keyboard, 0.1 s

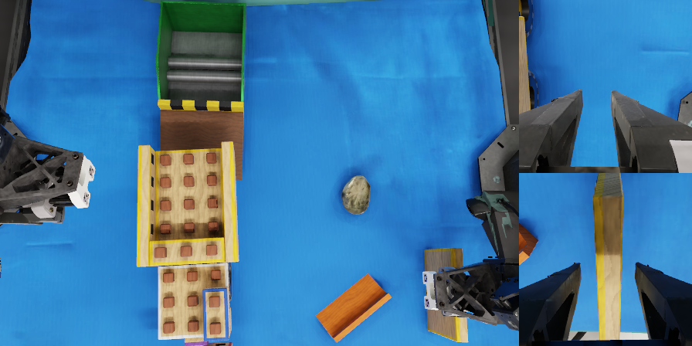R 292 592 -39, -2 100 -1, 100 2 -3, 35. L -233 463 51, 2 95 -31, -100 0 -5, 18. Camera 681, 2 98 21, 100 -2 0

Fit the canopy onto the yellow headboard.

R> w1 x1 L> w1 x1
